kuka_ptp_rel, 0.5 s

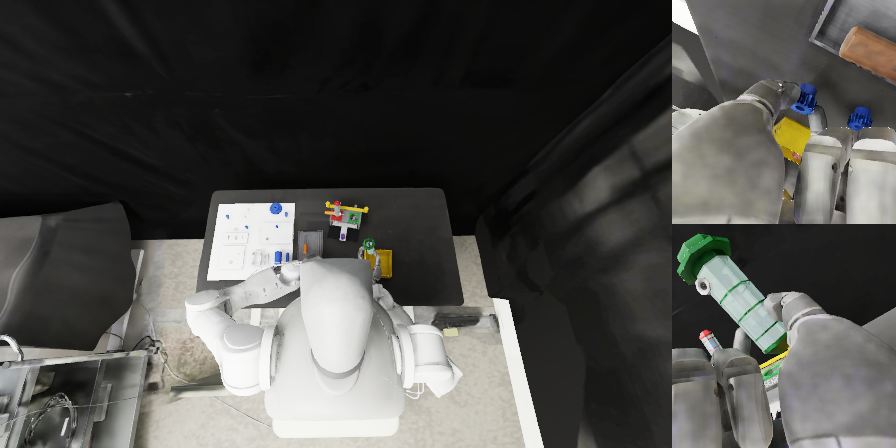R joints -4 -28 58 95 46 30 -10, 367 -141 177, 76 -20 62, -39 -90 18, 27, tips -40 -78 197, -39 -113 197, -19 -77 100, 0 -79 94, 19 -84 81. L joints 47 -45 6 97 -120 1 -1, 293 30 38, -20 -37 -91, 88 -48 0, 18, tips -40 85 193, -40 111 195, -17 76 101, 2 78 95, 22 81 85. Camera 48 -4 1268, 37 0 -93, -1 -100 -1

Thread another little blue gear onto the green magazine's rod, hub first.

R: GRIP(0.0)
L: PTP_REL {A1 0.30, A2 -0.43, A3 0.24, A4 -0.64, A5 0.30, A6 -0.14, A7 1.12}
L: GRIP(0.0)
